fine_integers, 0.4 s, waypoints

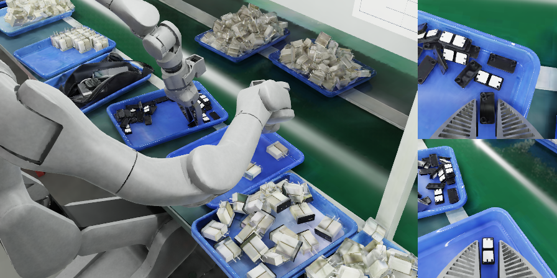R 663 -56 47, 34 55 -76, 86 -52 1, 27. L 591 119 22, 31 4 -95, 14 -99 0, 27. Camera -121 -813 910, 49 59 -64, 77 -64 -1
66341,-5623,4679,-23236,-13167,-8637,2678,59100,11886,2172,-30755,-2142,-4859,2727

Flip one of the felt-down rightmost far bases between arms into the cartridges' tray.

66408,-5552,4989,-23190,-13087,-8659,2791,59094,11890,2162,-30765,-2162,-4857,2285
